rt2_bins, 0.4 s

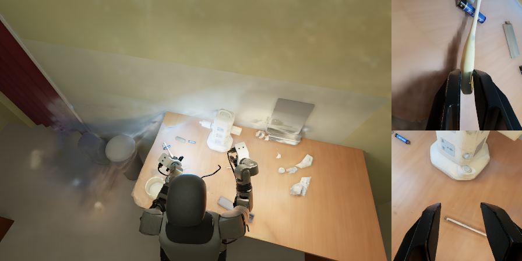R 348 -191 152, 68 28 -68, 37 -93 -1, 38. L 381 123 28, 74 20 -64, 63 -54 56, 11. Camera -128 -25 1074, 56 3 -83, 5 -100 0

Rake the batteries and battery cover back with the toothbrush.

0 128 128 128 128 128 128 134 100 116 128 129 128 132 255
